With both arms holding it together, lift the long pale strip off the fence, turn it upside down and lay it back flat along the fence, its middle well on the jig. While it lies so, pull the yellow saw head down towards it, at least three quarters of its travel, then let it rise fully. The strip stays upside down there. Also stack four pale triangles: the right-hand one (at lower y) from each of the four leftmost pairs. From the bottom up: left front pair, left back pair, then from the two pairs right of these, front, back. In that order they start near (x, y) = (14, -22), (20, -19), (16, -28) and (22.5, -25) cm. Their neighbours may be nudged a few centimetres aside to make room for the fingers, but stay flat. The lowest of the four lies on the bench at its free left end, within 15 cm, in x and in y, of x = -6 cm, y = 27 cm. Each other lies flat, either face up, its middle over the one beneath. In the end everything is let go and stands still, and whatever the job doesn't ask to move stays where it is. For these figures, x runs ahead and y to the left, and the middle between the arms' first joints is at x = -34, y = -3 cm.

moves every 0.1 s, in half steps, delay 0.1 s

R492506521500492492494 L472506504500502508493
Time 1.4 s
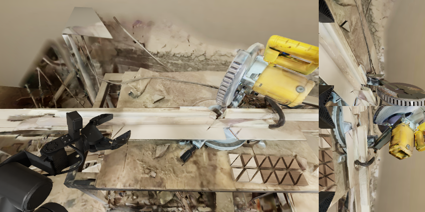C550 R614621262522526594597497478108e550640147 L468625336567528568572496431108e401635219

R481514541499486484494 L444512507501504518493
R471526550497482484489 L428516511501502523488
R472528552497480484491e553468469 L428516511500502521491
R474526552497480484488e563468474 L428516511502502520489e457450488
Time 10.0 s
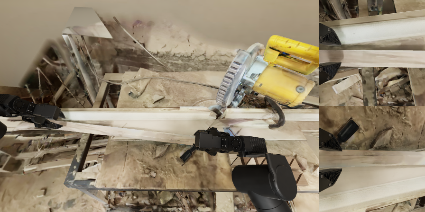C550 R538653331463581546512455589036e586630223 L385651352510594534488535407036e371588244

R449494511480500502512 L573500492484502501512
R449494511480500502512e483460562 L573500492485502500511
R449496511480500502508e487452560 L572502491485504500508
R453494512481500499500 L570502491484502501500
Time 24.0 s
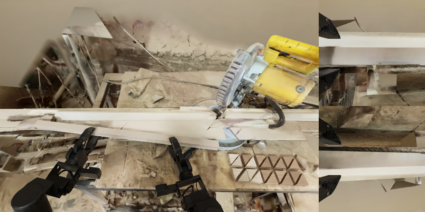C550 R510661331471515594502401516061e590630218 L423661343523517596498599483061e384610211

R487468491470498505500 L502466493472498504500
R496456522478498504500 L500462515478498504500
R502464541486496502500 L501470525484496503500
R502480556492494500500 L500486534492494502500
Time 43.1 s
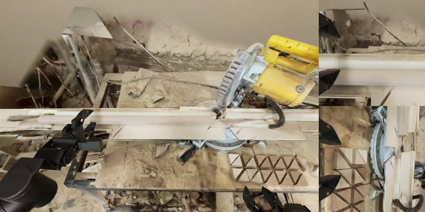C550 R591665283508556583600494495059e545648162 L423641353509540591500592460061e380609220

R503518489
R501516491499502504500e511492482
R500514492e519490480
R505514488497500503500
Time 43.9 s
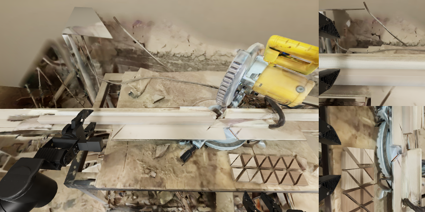C550 R591670281506556582600500493059e547646158 L423641353509540591500592460061e380609220

R505502496
hold
hold
hold
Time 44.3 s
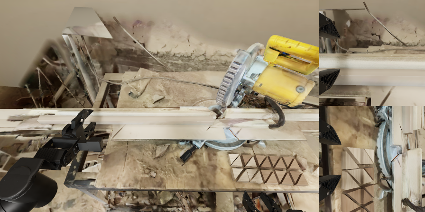C550 R591670280506557582600500493059e549646158 L423641353509540591500592460061e380609220

hold
R498516520
R496530543
R494532556
R494530556e535510533
R496534547e538504522
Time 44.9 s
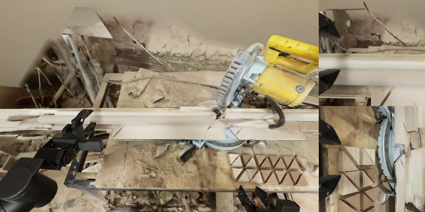C550 R591676288506557582600500493059e551647162 L423641353509540591500592460061e380609220

R500538535
R499524532
R500508534
R501498523e522502516
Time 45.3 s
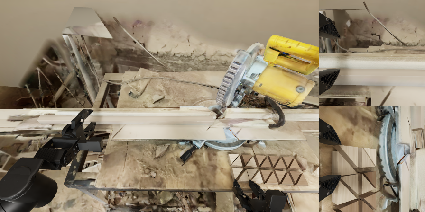C550 R591683295506557582600500493059e555648165 L423641353509540591500592460061e380609220

R499498509e518498503
R501498496
R499496490
R500496492500500500476
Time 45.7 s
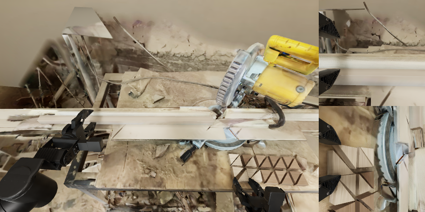C550 R591683296506557582600500493059e558648166 L423641353509540591500592460061e380609220

R499498498500500500476e519494492
R499498502501500502483e523494493
R500498500500498500487
R501472502500500500487
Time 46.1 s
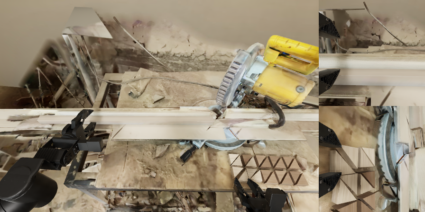C550 R591682295505557582600500493049e560647165 L423641353509540591500592460061e380609220

R501448502500500500487
R502428506
R502428506
R502454506
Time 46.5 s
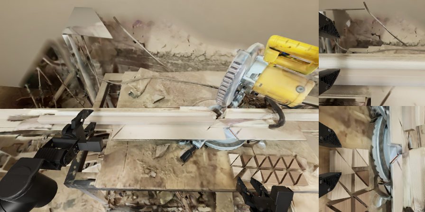C550 R591674295505558581600501493049e562647167 L423641353509540591500592460061e380609220

R502478506e516496499
R499496502e513494494
hold
hold
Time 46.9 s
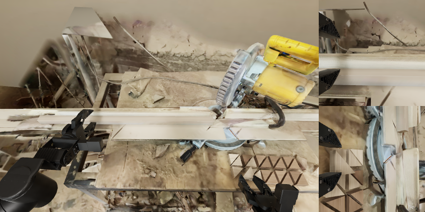C550 R591670295505558582600501493049e564647168 L423641353509540591500592460061e380609220

hold
hold
hold
hold
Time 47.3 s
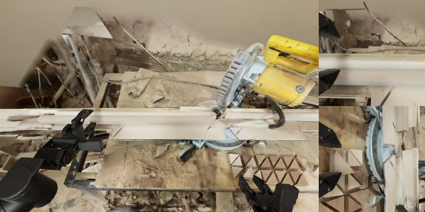C550 R591670296505557582600500493049e564647168 L423641353509540591500592460061e380609220

hold
R471498500500494500490
R442496501500488500490
R425494500500484500490
R425496500500484500490
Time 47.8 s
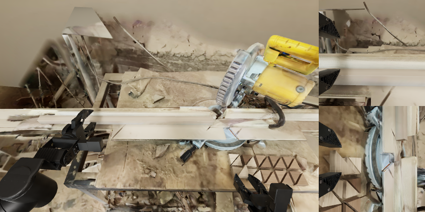C550 R584669296501557582600500499049e564647167 L423641353509540591500592460061e380609220

R427496501500486500490
R427496499500486500490
R427494499500486500490
R427496499498486501490
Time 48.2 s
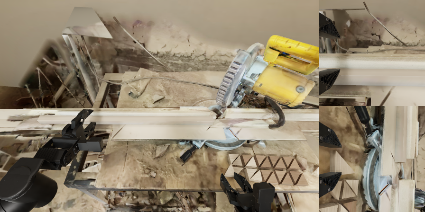C550 R568668297492557582599500510049e565647166 L423641353509540591500592460061e380609220

R427494501500484500490e515498508
R428488503501484498490e517498509
R430492503499484498490
R426490504500484500490
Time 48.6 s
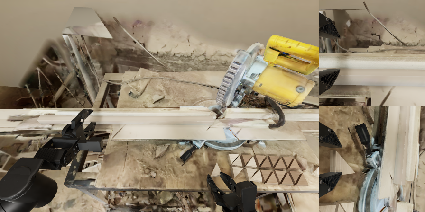C550 R555667297484558580598500519049e566646168 L423641353509540591500592460061e380609220

R428492505500486500490
R426494506501486502490
R427496508502484501490
R429498507502484499490
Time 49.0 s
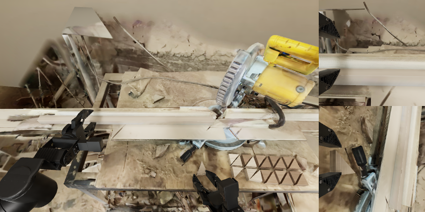C550 R538666298474557578595501531049e567648172 L423641353509540591500592460061e380609220

R431504508500486500490
R430504509500486500490
R428506511500486500490
R429508513500486500490
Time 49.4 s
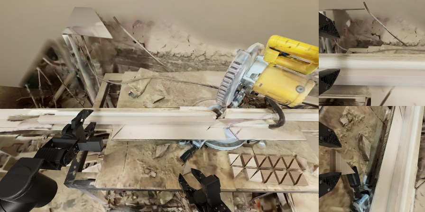C550 R524667299467557575591500540049e567649178 L423641353509540591500592460061e380609220

R431510515500486500490
R431510515500486500490e505502543
R431510515500486500490e505502543
R431510515500484500490
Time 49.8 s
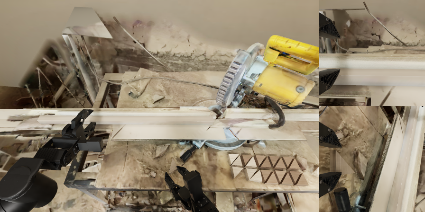C550 R510670302460558571587500549049e566650186 L423641353509540591500592460061e380609220

R427510516500486500490
R429510515502486499490
R429510515502486499490
R431512515500486500490
